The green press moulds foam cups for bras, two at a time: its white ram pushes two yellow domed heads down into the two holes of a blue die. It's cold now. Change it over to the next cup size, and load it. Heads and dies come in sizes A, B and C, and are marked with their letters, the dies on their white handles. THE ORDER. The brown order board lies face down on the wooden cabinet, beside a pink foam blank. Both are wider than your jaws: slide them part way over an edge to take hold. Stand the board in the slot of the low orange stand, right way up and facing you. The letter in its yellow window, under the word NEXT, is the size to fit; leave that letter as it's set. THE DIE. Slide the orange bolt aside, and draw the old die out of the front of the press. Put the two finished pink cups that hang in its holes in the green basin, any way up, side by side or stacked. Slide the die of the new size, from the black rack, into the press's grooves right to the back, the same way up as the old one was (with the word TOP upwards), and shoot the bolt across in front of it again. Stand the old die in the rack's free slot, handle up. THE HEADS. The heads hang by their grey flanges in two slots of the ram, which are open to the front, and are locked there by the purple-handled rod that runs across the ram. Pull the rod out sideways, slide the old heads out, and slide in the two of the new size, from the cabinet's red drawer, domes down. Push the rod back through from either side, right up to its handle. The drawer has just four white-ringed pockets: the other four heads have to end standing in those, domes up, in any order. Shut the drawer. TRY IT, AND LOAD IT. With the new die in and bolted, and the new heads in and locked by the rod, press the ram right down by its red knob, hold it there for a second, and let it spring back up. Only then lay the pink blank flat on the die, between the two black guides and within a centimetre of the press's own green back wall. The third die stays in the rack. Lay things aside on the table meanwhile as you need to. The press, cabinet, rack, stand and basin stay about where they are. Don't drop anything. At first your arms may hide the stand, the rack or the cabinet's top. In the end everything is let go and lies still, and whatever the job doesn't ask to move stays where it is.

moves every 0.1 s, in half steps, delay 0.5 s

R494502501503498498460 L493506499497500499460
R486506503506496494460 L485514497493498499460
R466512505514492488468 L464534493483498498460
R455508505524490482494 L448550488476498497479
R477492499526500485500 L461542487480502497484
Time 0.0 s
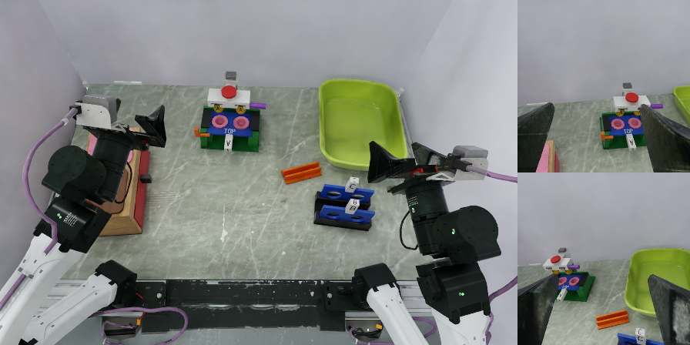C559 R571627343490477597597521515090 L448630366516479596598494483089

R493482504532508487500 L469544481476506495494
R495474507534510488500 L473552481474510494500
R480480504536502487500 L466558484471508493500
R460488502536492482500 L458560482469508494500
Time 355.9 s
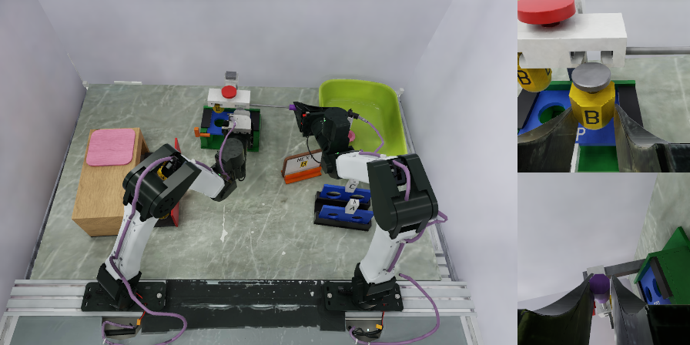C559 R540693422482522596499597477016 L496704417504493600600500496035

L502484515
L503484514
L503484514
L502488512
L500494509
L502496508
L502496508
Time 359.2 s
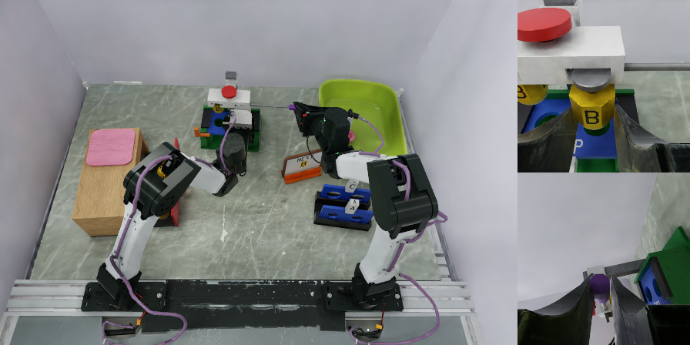C559 R540693422482522596499597477016 L496702421505492600600500495035

L502500520
L501500518
L501500513
L500500509
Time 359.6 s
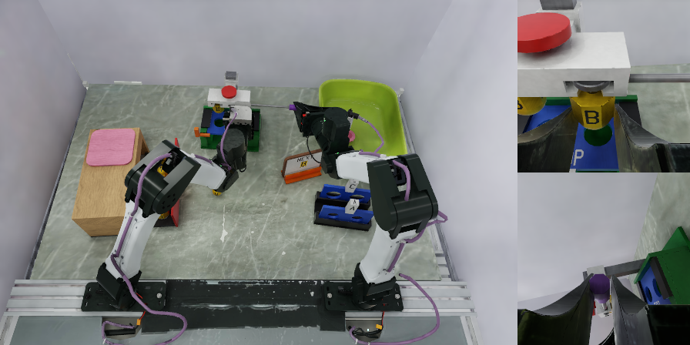C559 R540693422482522596499597477016 L496702424504492600600500496035

L500500504
hold
hold
hold
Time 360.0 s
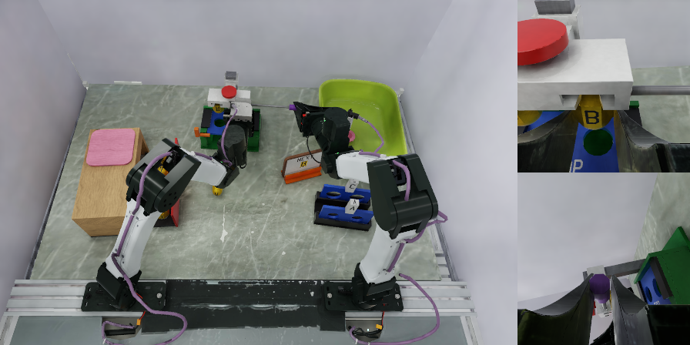C559 R540693422482522596499597477016 L496702427504492600600501496035

hold
L500500500501500497519
L499500498501500497519
L499502489501500497518
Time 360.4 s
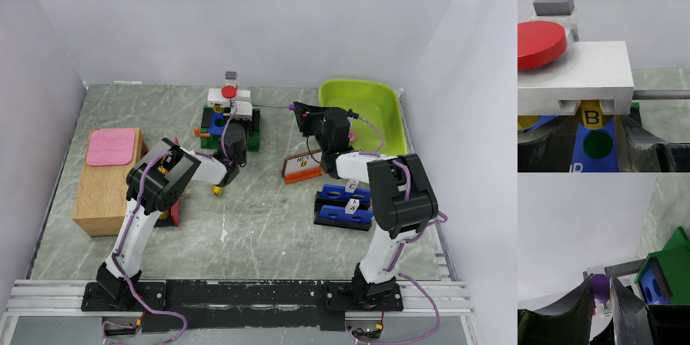C559 R540693422482522596499597477016 L496702428504493600600501496035

L497506479
L496510463
L494514448
L489514431
L490496421
L486478409502496495500
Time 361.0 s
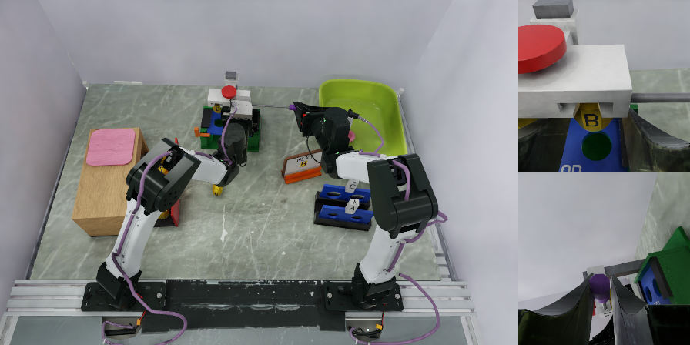C559 R540693422482522596499597477016 L496702428505492600600500495052

L477466405503494494500
L466474402499492494500
L457490402493492495500
L458498420493492495500
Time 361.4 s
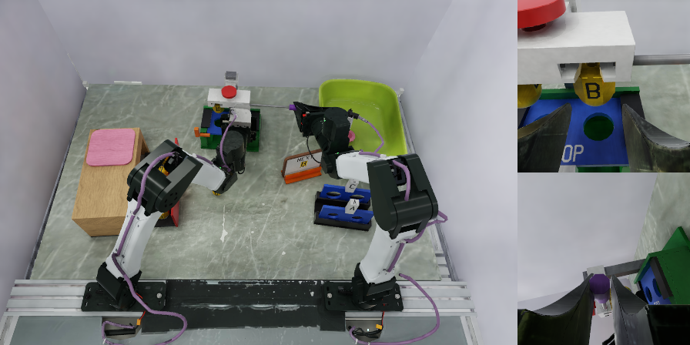C559 R540693422482522596499597477016 L496707423506495600600502494052

L455506422488490495500
L454514421486490496500
L454520421486492499500
L451526415482492501500
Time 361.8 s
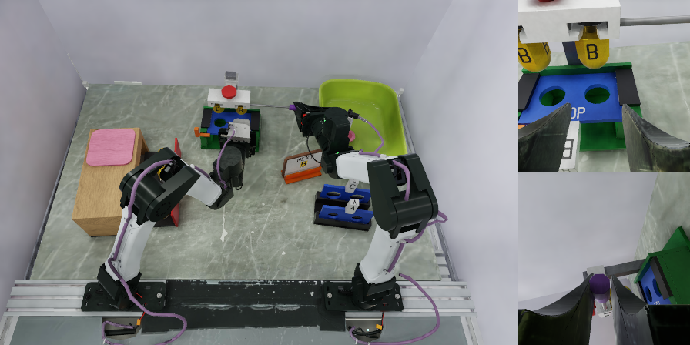C559 R540693422482522596499597477016 L495707410508496600600502492052

L448534414480492502500
L447536417480492504500
L448540414480492504500
L449542416480490504500
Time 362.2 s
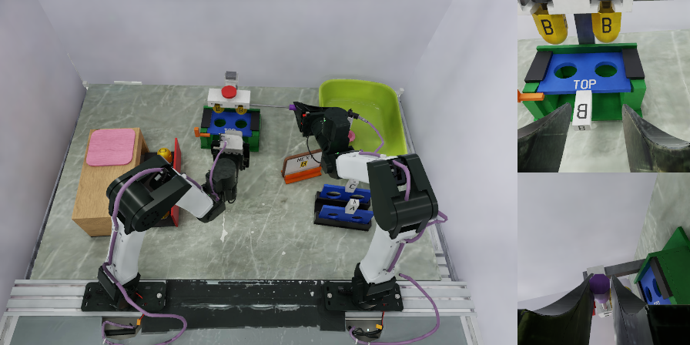C559 R540693422482522596499597477016 L490708397507502600600500493052

L451542424481490506500
L455544431485490506500
L458542441488490507500
L457544444489490509500
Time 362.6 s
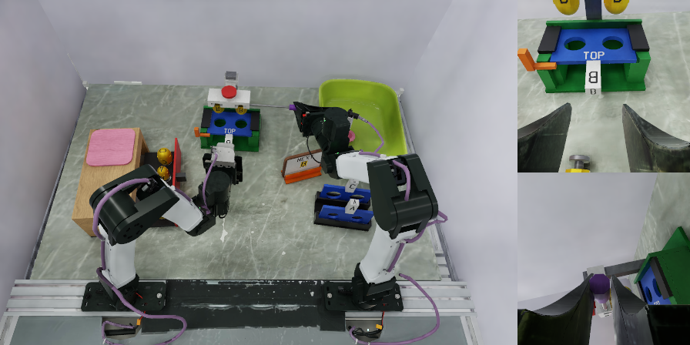C559 R540693422482522596499597477016 L486710388508508599600499492052

L462534457493490508500
L464528463495490507500
L465524467497490506500
L467526466498490505500
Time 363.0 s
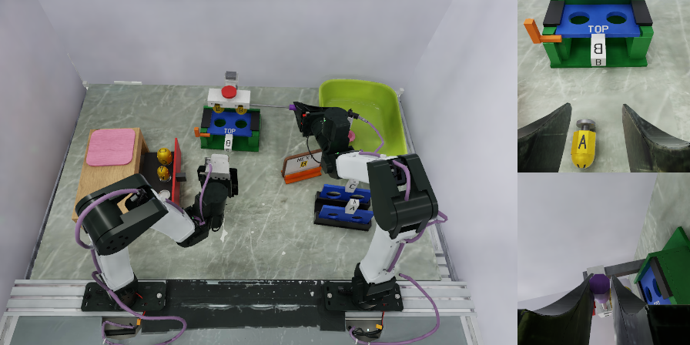C559 R540693422482522596499597477016 L484714379508515599600497492052

L468524467498492505500
L468524472498490505500
L467526473498490505500
L468530472499490507500
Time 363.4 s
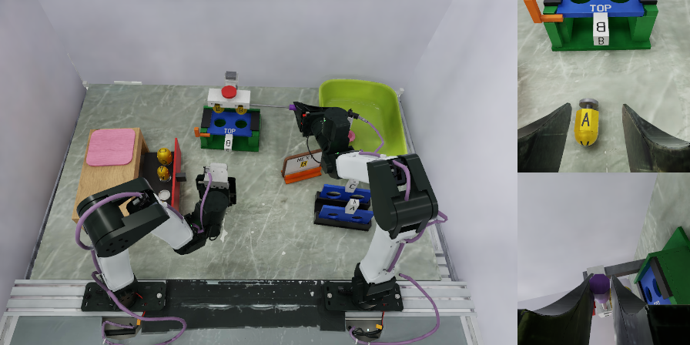C559 R540693422482522596499597477016 L482718374507518598600498493052

L467528473498492508500
L467524477498492508500
L468516483498492505500
L469512485498492505500
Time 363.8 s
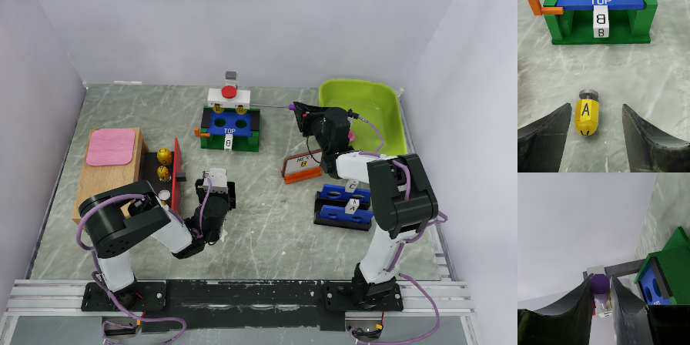C559 R540693422482522596499597477016 L482719372508518598600498493052

L469514485499492507500
L469514485499492507500
L469514485499492507500
L468516483498492508500
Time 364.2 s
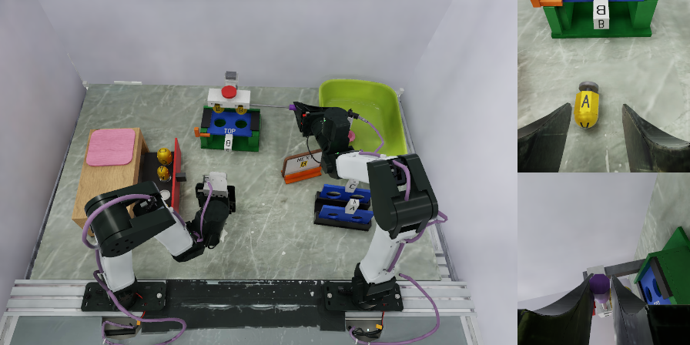C559 R540693422482522596499597477016 L482721370508518598600498493052

L466518484498492508500
L466520484497492511500
L466520484497492511500
L466518484497492511500
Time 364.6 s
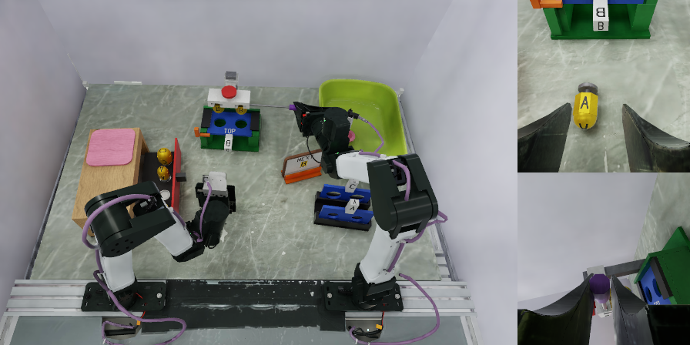C559 R540693422482522596499597477016 L483721370508517598600497493052

L466518484497492511500
L466518484497492511500
L500500500500500500500
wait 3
L494504494499498503500
L479514487498494508500
L468518483498492508500
L466518484498492508500
L469518485498492508500
L476512490498492505500
L479510491498494505500
L480510493498494505500
L480510493498494505500
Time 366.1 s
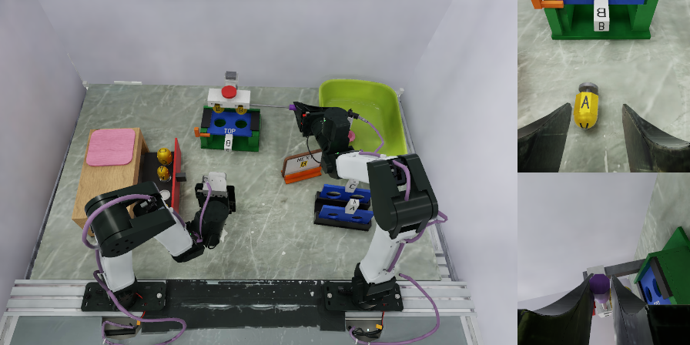C559 R540693422482522596499597477016 L482721370507517598600497493052

L480510493498494505500
L480510493498494505500
L480510493498494505500
L482510492498494505500
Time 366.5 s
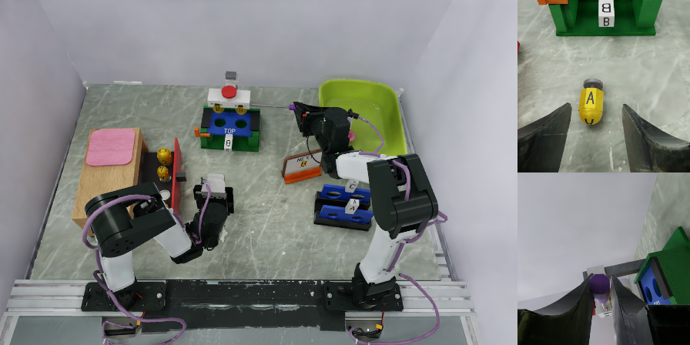C559 R540693422482522596499597477016 L481722369506518598600498494052

L482510492498496505500
L487508493
L490506494
L491506496
L491506496
L491506496
L492506498
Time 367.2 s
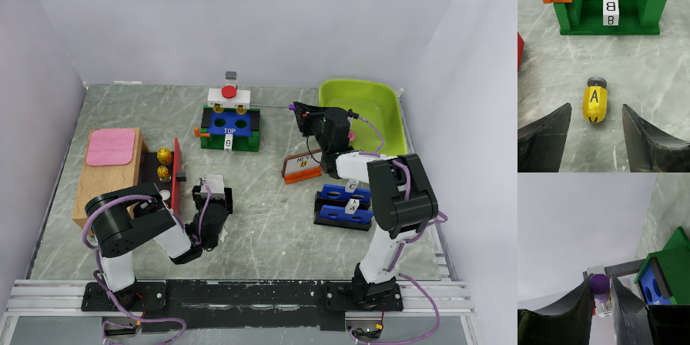C559 R540693422482522596499597477016 L480722369504518598600499496052

L492504498
L494504497
L495504498
L495504498
L495504498
L495504498
L495504498
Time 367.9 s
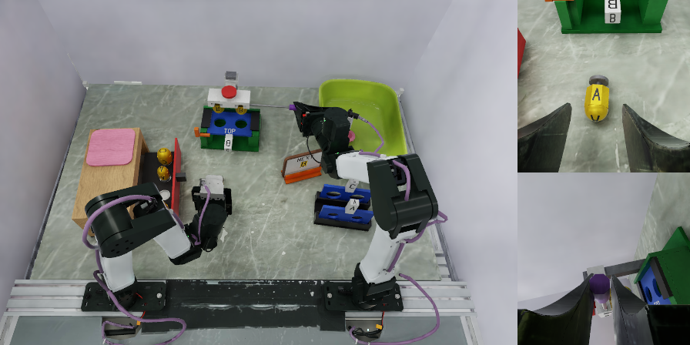C559 R540693422482522596499597477016 L479722368504518598600500496052

L495502498
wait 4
L499504503
L500508504500502500500
L502516512500506500500
L506522519500510500500
L508526527502512499500
L511522528502512499500
L518514524503514496500
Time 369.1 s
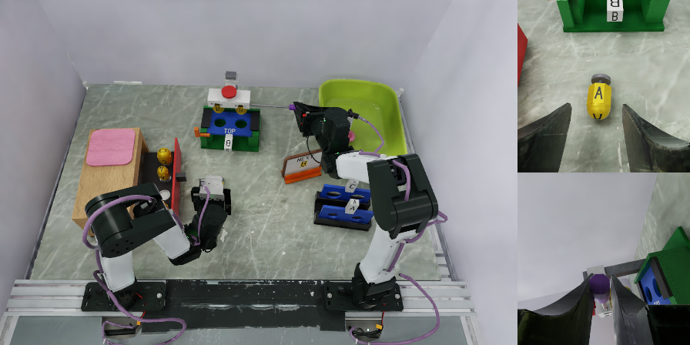C559 R540693422482522596499597477016 L478723368504518598600501496052

L522498520505512493500
L524492519505510493500
L522494520506508494500
L522498522504508495500
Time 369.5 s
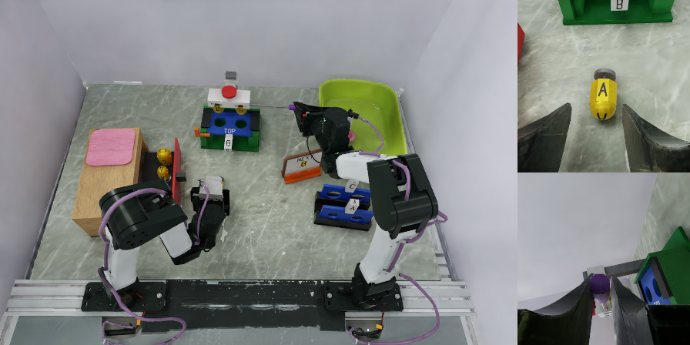C559 R540693422482522596499597477016 L477728370504520598600503496052

L522500522504506495500
L522496522506506494500
L522498520504506495500
L519498517503508496500
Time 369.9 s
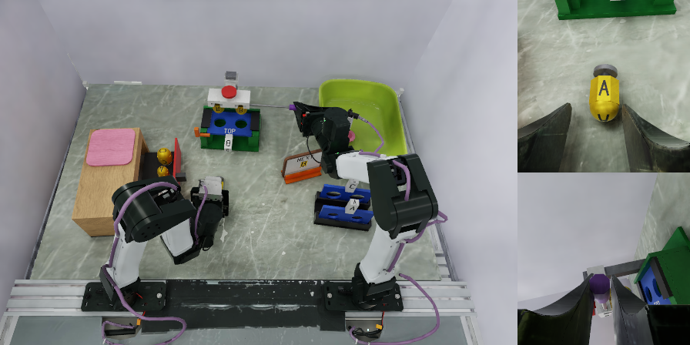C559 R540693422482522596499597477016 L477731372506521598600503493052

L517498514502508499500
L516498512502508499500
L517498509502506499500
L517498509502506499500
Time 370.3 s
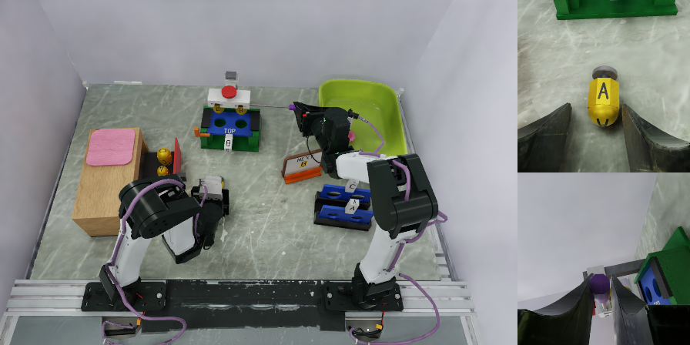C559 R540693422482522596499597477016 L477732373506520598600501494052

L517498509500506500500
L517498509500506500500
L517498509500506500500
L517498509500506500500
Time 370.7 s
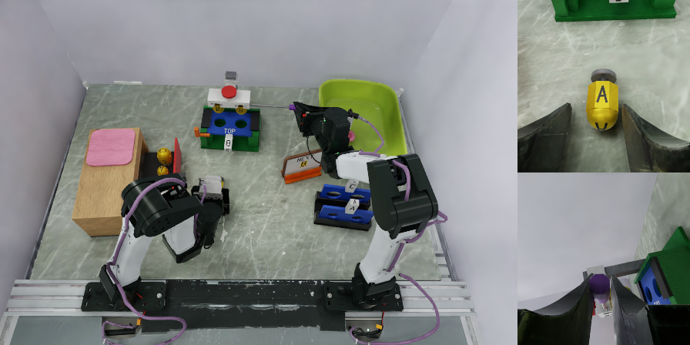C559 R540693422482522596499597477016 L477732374507519598600500493052

L517498509500506500500
L514498508
L507500505
hold
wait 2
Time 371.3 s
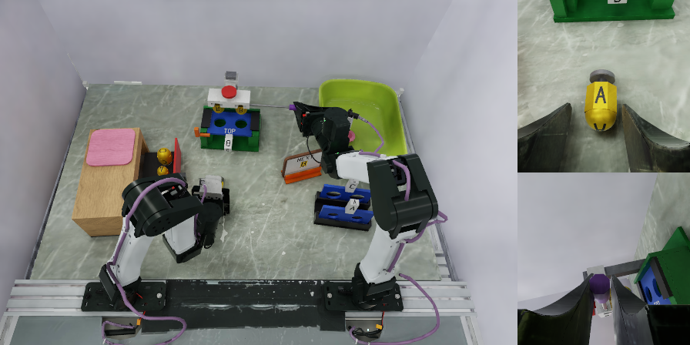C559 R540693422482522596499597477016 L478732374507519598600500492052

hold
hold
hold
L501496502500500500460
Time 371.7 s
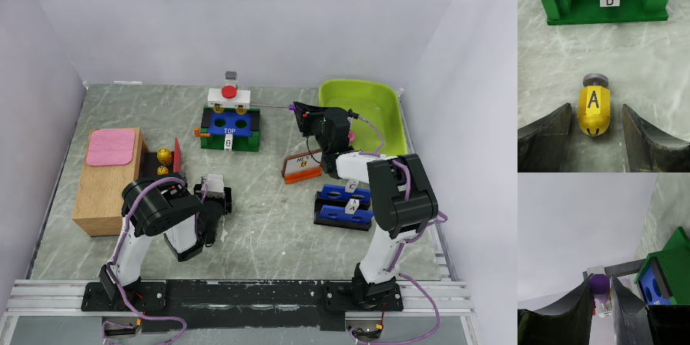C559 R540693422482522596499597477016 L479732375509519598600500491052

L501494502500500500460
L501482502497500499460
L500472500496500500472
L500456500493500499471
L503442501494500497471
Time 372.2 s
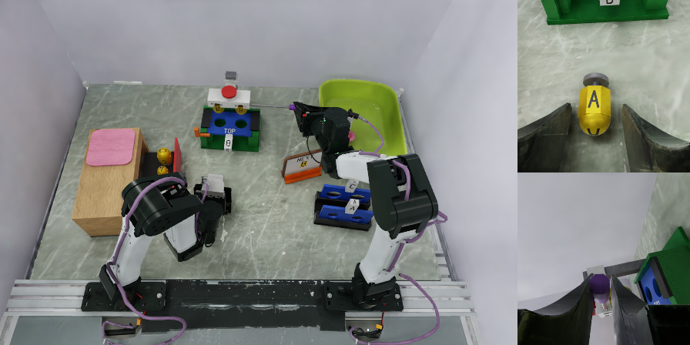C559 R540693422482522596499597477016 L479732375509519598600501490047

L503434501491498496490
L503436501490498494490
L502440499486498496490
L499446498486498499490
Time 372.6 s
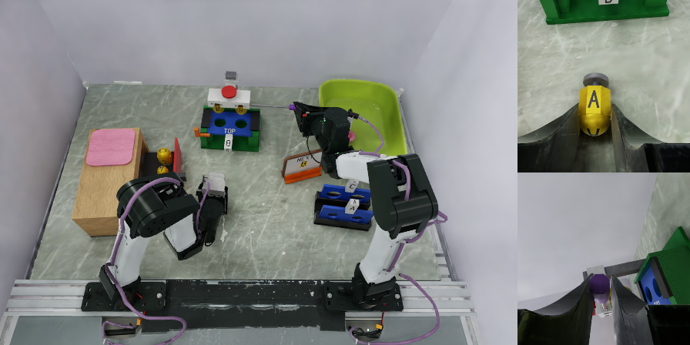C559 R540693422482522596499597477016 L479732375510521597599503490030

L498450497484498500490
L498450497486498499490
L496452493481498499490
L492454490478496498490
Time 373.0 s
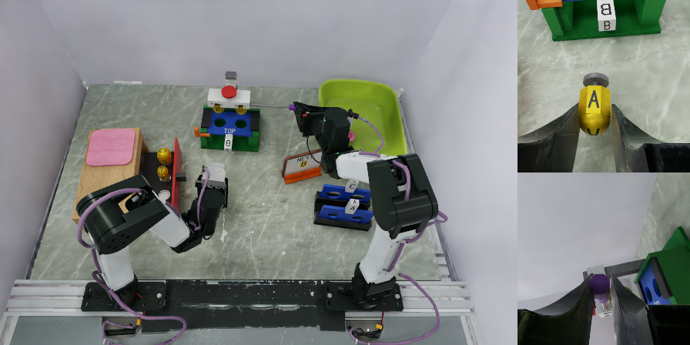C559 R540693422482522596499597477016 L480721375510524597599502489030

L489460488473494497490
L482466485468492495490
L478474480461490496490
L476480477457490496490
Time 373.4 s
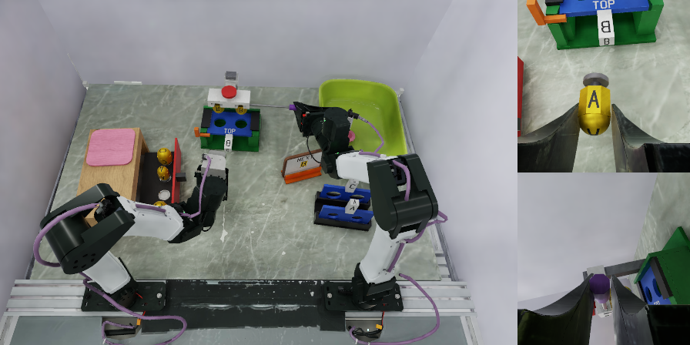C559 R540693422482522596499597477016 L480713376510531595599503489030

L476480472455490497490
L475482471454490496490
L473480467455490497490
L473480467455490497490
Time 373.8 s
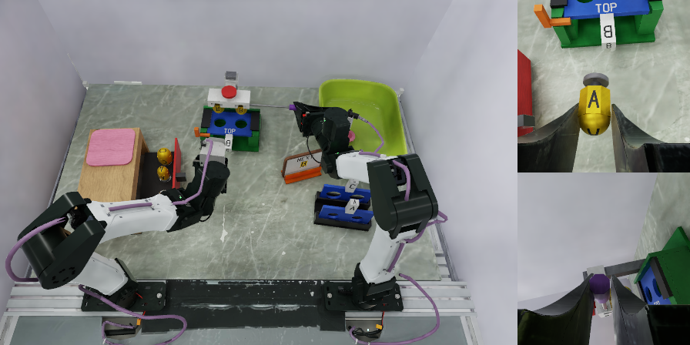C559 R540693422482522596499597477016 L479707376508542591600502491030

L474482466453490498490
L475486468453488498490
L474492466450488500490
L473494464451490502490
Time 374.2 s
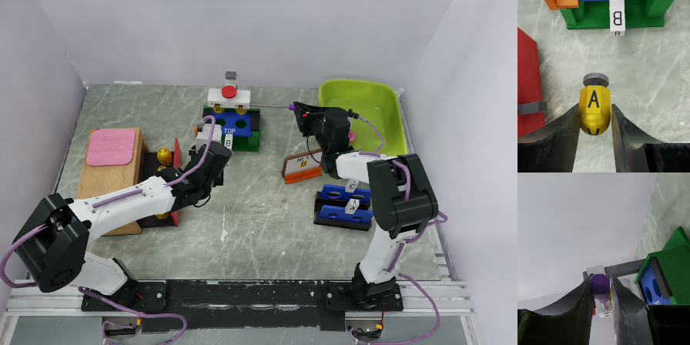C559 R540693422482522596499597477016 L476703374504559580600501494030

L475492463451490502490
L474488462453490501490
L474486462453490501490
L473486460451490502490
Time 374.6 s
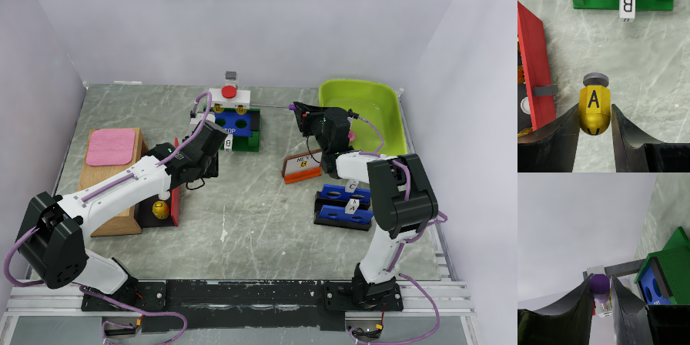C559 R540693422482522596499597477016 L473697372502576565600499499030

L458490462451490502490
L444494460450492500490
L421504461454494500490
L410506465459498500490
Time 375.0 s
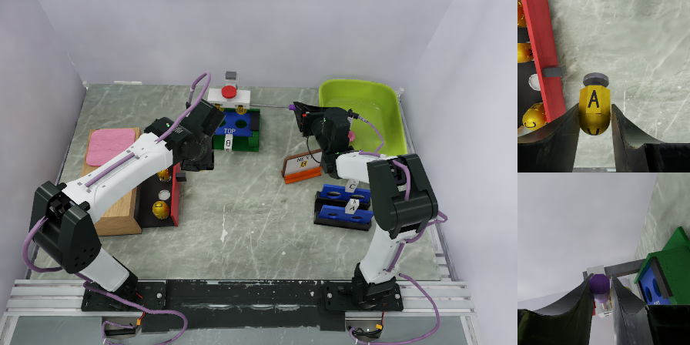C559 R540693422482522596499597477016 L470694370499588548600499503030

L415508470464504502490
L419514474466506501490
L421520477468508500490
L434520480472508499490
